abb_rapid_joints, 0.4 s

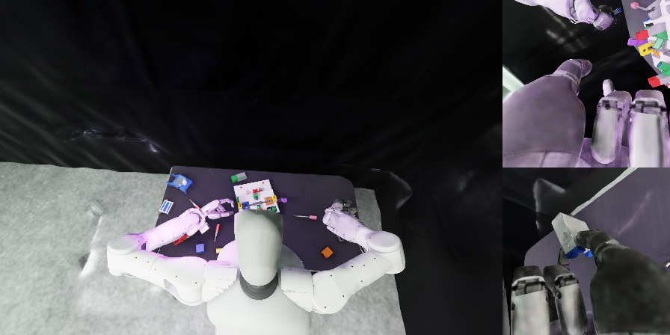R joints 100 -60 -48 90 -137 30 -31, 461 -506 82, 13 -85 -50, -99 -16 2, 18, tips -37 -82 197, -34 -106 195, -18 -75 99, 1 -78 91, 19 -87 80. L joints 76 -78 -18 110 -41 -7 24, 363 141 196, -6 -98 -16, 95 0 -32, 29, tips -44 77 197, -42 114 197, -17 75 101, 3 76 93, 21 82 84. Camera -86 36 1324, 53 2 -85, 8 -100 2
T_ROB_R: MoveAbsJ [100.2,-60.3,-47.7,89.7,-136.7,29.9,-30.9], vmax, fine, tool0;
T_ROB_R: g_MoveTo 18.2;
T_ROB_R: Set_thumb [-37.2,-81.6,196.6];
T_ROB_R: Set_index [-33.9,-105.8,195.2];
T_ROB_R: Set_middle [-17.6,-74.7,98.9];
T_ROB_R: Set_ring [1.1,-78.3,90.5];
T_ROB_R: Set_little [19.3,-86.8,80.1];
T_ROB_L: MoveAbsJ [75.8,-78.0,-17.8,110.3,-41.3,-7.4,24.1], vmax, fine, tool0;
T_ROB_L: g_MoveTo 29.0;
T_ROB_L: Set_thumb [-43.6,77.1,197.0];
T_ROB_L: Set_index [-41.9,113.8,197.2];
T_ROB_L: Set_middle [-16.6,74.8,100.8];
T_ROB_L: Set_ring [2.8,75.5,92.7];
T_ROB_L: Set_little [20.6,82.5,84.1];

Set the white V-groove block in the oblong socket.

T_ROB_R: MoveAbsJ [103.9,-61.9,-46.9,93.1,-136.3,30.9,-27.7], vmax, fine, tool0;
T_ROB_R: g_MoveTo 13.0;
T_ROB_L: g_MoveTo 31.0;
T_ROB_L: Set_thumb [-43.4,77.5,196.8];
T_ROB_L: Set_index [-41.7,113.2,197.0];
